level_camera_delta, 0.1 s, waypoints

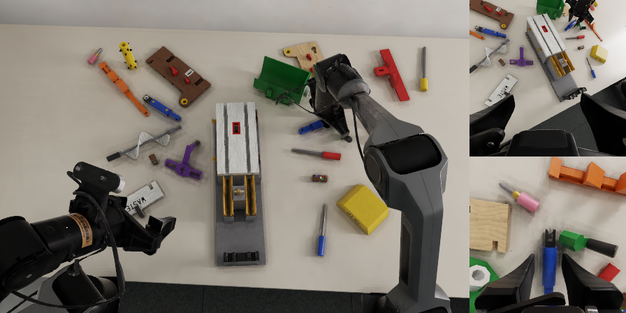R 223 816 435, 17 98 5, 39 -2 -92, 36. L -153 586 141, 41 82 40, 88 -25 -41, 95. Camera 840, -1 93 38, 100 1 0

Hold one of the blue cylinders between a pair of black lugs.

R501509499499500500499 L500500500500500500500
